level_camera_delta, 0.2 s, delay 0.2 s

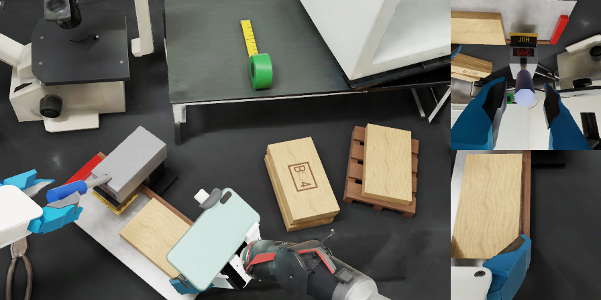R -2 871 288, -47 81 35, 61 1 79, 94. L -215 714 346, 43 67 61, -82 0 58, 40. Camera 918, 5 85 52, 100 -6 0

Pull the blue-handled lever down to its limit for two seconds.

R478499530501503500481 L500500500500500500502
